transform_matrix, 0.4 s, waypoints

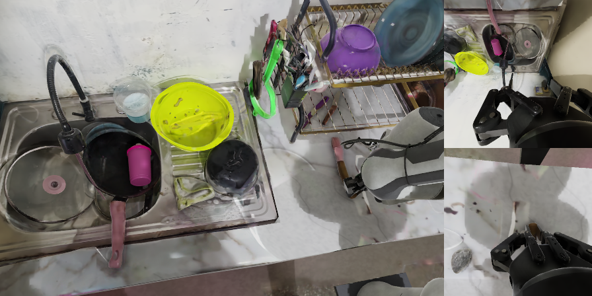R 304 -419 25, -12 4 -99, -4 100 5, 21. L 350 434 400, 49 -3 -87, 1 100 -3, 87. Camera 127 58 794, 43 -14 -89, -17 -98 7
right matrix: -0.992 -0.039 -0.121 0.304 -0.045 0.998 0.043 -0.419 0.120 0.048 -0.992 0.025; gripper: 0.021
left matrix: -0.871 0.005 0.492 0.350 -0.009 1.000 -0.026 0.434 -0.492 -0.027 -0.870 0.400; gripper: 0.087

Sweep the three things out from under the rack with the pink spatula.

right matrix: -0.999 -0.025 0.031 0.344 -0.024 1.000 0.019 -0.427 -0.032 0.018 -0.999 0.018; gripper: 0.000
